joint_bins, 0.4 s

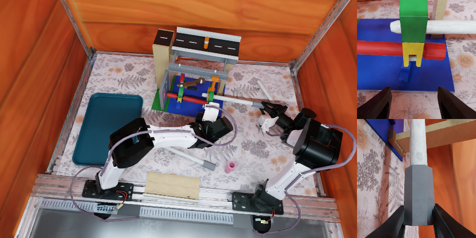R joints -25 108 39 47 -64 -99, 412 -338 100, 75 64 -18, 27 -5 96, 28. L joints -64 117 80 -12 -48 -39, 335 -86 111, 85 -8 -52, -10 -99 -2, 49. Camera -135 19 940, 47 2 -88, 8 -100 2

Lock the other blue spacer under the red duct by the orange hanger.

135 127 125 134 134 133 0 128 128 128 128 128 128 139
